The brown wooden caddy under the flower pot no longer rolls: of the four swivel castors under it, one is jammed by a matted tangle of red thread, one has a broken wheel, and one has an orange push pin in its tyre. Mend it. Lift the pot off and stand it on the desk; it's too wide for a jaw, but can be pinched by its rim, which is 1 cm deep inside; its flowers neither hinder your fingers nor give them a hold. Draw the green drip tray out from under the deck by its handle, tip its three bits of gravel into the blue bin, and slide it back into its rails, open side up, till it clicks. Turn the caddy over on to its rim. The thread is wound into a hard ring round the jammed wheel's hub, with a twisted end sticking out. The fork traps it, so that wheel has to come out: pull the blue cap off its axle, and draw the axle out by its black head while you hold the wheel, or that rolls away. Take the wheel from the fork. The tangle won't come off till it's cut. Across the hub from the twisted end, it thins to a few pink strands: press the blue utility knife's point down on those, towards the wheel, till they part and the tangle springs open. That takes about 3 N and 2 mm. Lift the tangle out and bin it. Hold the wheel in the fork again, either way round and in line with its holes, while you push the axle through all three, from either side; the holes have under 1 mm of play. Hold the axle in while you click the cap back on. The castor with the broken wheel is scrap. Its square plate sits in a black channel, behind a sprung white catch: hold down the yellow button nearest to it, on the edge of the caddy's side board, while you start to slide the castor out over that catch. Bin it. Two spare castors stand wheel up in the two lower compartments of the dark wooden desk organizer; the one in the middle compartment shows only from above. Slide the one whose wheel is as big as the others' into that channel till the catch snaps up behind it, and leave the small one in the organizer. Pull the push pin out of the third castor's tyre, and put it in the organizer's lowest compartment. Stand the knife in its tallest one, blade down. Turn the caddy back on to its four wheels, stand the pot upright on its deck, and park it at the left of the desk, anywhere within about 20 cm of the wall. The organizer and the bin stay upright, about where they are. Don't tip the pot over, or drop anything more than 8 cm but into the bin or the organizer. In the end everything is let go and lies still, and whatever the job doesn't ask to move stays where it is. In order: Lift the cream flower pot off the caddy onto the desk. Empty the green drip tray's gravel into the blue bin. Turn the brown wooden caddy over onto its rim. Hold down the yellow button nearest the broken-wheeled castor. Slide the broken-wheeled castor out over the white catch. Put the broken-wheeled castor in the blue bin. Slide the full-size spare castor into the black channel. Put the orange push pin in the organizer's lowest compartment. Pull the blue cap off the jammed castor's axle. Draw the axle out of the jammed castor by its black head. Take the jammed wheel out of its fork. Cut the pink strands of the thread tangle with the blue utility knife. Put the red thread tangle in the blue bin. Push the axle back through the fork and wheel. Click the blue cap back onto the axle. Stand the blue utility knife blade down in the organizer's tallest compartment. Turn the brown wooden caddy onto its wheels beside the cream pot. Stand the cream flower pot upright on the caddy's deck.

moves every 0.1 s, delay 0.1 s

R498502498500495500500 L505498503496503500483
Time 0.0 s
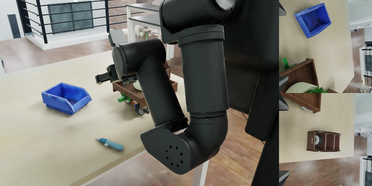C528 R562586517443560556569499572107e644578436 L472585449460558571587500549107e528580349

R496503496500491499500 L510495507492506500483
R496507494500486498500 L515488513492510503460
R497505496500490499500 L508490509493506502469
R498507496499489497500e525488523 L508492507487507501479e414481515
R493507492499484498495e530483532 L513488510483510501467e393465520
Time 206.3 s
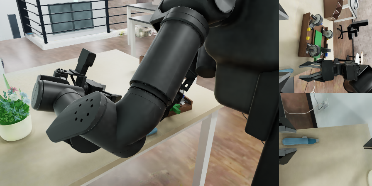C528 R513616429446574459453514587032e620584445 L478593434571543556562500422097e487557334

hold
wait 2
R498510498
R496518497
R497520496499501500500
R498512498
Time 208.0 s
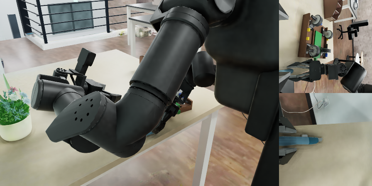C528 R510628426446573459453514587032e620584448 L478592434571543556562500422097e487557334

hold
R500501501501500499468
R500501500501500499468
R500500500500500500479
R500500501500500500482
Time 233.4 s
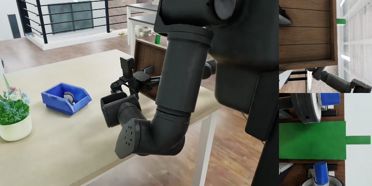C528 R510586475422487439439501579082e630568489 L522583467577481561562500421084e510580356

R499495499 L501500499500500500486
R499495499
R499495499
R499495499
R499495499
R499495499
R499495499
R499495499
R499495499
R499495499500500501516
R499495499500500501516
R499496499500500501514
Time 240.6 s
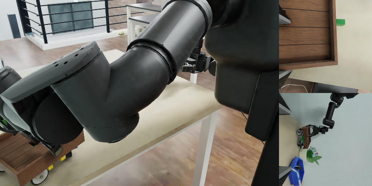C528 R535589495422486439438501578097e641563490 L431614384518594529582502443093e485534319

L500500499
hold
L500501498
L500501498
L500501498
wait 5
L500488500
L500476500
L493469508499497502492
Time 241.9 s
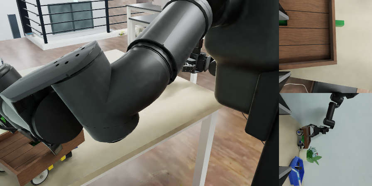C528 R535589495422486439438501578097e641563490 L431611384519594528582500443096e485533319

L488470514498494503492
L482481523496493504472
L478492529495491505477
L481498528496492504484
L482500527496492503475
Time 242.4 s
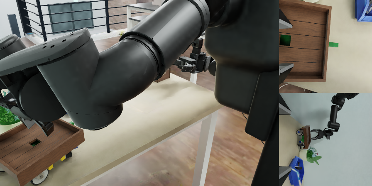C528 R535589495422486439438501578097e641563490 L422601394509597524590503456068e477527324

L479501527495490503477
L479500525495492504484
L479501524494492504475
L478501525494490504478
L477499521493491504485
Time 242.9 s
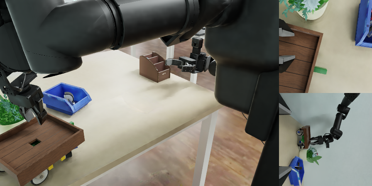C528 R535589495422486439438501578097e641563490 L412601409499598519596506473029e463513341

L479503519492491504500
L479505521493491504500
L481503522495493503500
L489503512497495502500
L491502510497496502500
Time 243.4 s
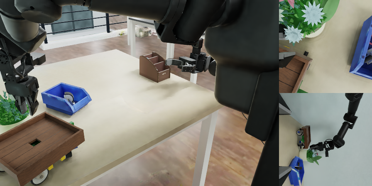C528 R535589495422486439438501578097e641563490 L403602418493599509599509486026e455500363

L490502512497495502500
L490500514498496502500
L492501509498497501500
L493501507498497501500
L495501506498498501500
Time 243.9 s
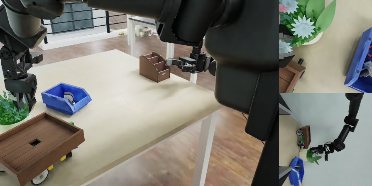C528 R535589495422486439438501578097e641563490 L398602423490599505599511493026e453501372

L496501506499498501500
L496501506
L496501506499498501500
L497501506
L498501504
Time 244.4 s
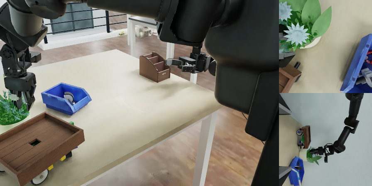C528 R535589495422486439438501578097e641563490 L396602426488599502599512496026e453501378

hold
hold
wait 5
L502509500
L503516499
L504518498
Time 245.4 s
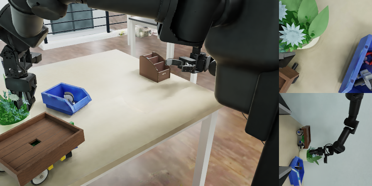C528 R535589495422486439438501578097e641563490 L396605426488599503599512496026e453502379

L502510499
L501508500
L499508500
L500509499
L499508500
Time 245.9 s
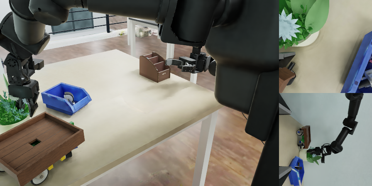C528 R535589495422486439438501578097e641563490 L397610426488599502599512496026e453505380

L499507500
L499507500
L500507499
L500505500
L500502500
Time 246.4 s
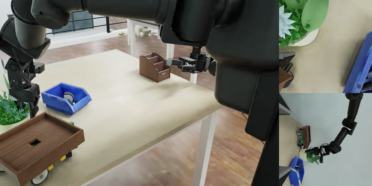C528 R535589495422486439438501578097e641563490 L397614426488599502599512496026e453508381

hold
L499500500500499500474
L499500500500499500474
L499500499499500501484
L500500499499500501494
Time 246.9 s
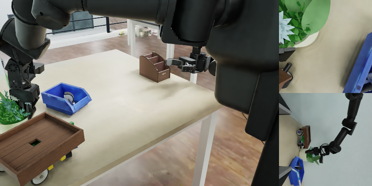C528 R535589495422486439438501578097e641563490 L397614426488599502599512497007e453508382

L500500499500500500493
L500500499500500500493
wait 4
L500497499
L500493499
L498475499
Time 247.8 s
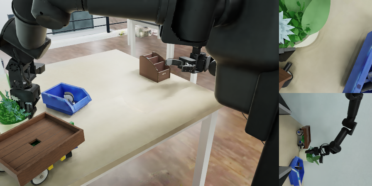C528 R535589495422486439438501578097e641563490 L398614426488599502599512497007e453507381

L496457501
L495447504
L496446504
L496447502
L497448501
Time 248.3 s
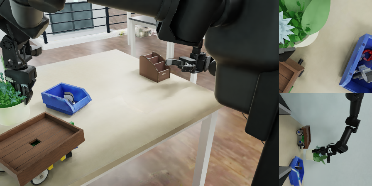C528 R535589495422486439438501578097e641563490 L398594425489599501599511497007e454497375

L506463490
L515477480
L516489479
L516492481
L518494477
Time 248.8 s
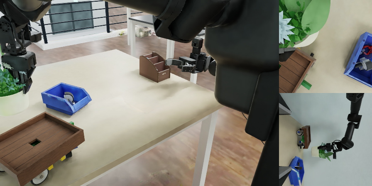C528 R535589495422486439438501578097e641563490 L405581417488599501599512497007e457492361

L521497473
L514497484
L514496484
L517496478
L523498474
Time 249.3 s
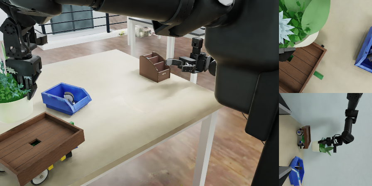C528 R535589495422486439438501578097e641563490 L413581405488599501599512497007e460496346

L516496486
L516495485
L519495478
L518494470
L511495478
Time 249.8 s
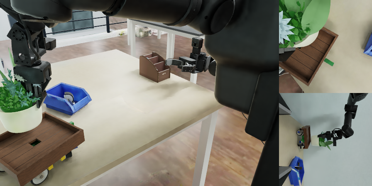C528 R535589495422486439438501578097e641563490 L424582395489599502599511496007e467495334

L513499478500501501493
L516502478500503501493
L515502476499503501493
L508509486500508501493
L502514494500511500493
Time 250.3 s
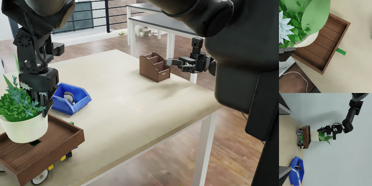C528 R535589495422486439438501578097e641563490 L432583385488599503599512491007e476483329

L502516496500511500493
L500513496500509500493
L499510497499507500493
L498508498499505500493
L498507499500505501493
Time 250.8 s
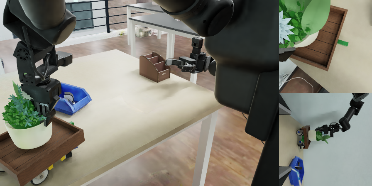C528 R535589495422486439438501578097e641563490 L433589384489599505596512475007e476482329

L498506499500505501493
L498506498500504500493
L498506498500504500493
L498504499500503501493
L498501499500501501519
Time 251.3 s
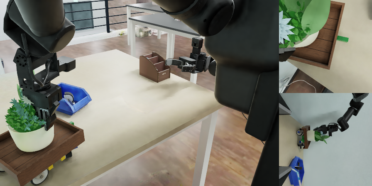C528 R535589495422486439438501578097e641563490 L433593383490599506594512467007e476482329

L498499500500500501519
L498499500500500500515
hold
hold
hold
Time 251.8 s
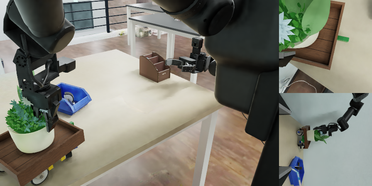C528 R535589495422486439438501578097e641563490 L432592383489599506593512467024e477481329

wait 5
L500488500
L500476500
L504467507502500499500
L509466514503501498500
L515476522506501497500
L520487528508501495500
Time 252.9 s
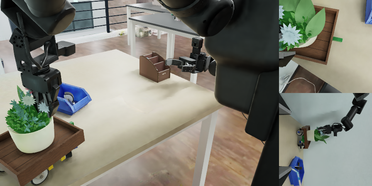C528 R535589495422486439438501578097e641563490 L435581386492599508594510466024e480476328

L520493525507501494500
L520494526506501494500
L521494527506500495500
L520494525506500495500
L511496516504501497500
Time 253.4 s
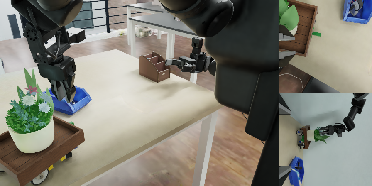C528 R535589495422486439438501578097e641563490 L446577400503598520594504467024e480478328

L508497512504501498500
L510497513504500497500
L511497512503500497500
L508497510502500498500
L506498509502500499500
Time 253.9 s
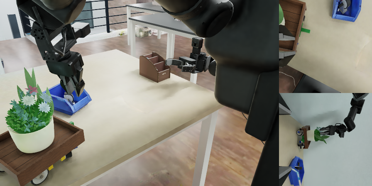C528 R535589495422486439438501578097e641563490 L450576406508597525594501466024e479480327

L505498507502500499500
L505498506
L504498506502500499500
L505499506
L505499505502500499500
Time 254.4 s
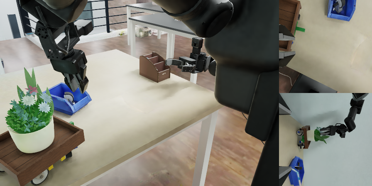C528 R535589495422486439438501578097e641563490 L453575409509596528594501466024e478481327

L503499503
L501499502
hold
hold
hold
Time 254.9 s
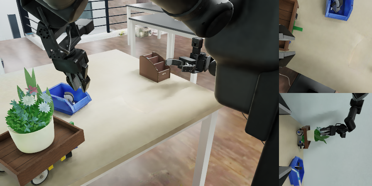C528 R535589495422486439438501578097e641563490 L454575410510595529594500466024e478481327

hold
hold
hold
hold
hold
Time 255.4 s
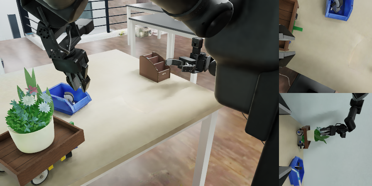C528 R535589495422486439438501578097e641563490 L454575410510595529594500466024e478481327

hold
hold
hold
hold
hold
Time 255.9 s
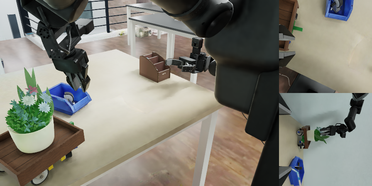C528 R535589495422486439438501578097e641563490 L454575410510595529594501466024e478481327

done
